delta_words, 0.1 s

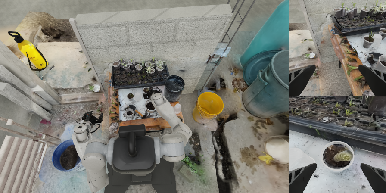R 18 1256 742, -32 65 69, 91 0 42, 82. L -390 1121 477, 15 57 81, 98 0 -18, 82. Camera 1328, -1 87 49, 100 1 0

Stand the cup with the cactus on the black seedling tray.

R left 5 down 9 away 10 tipaway 0
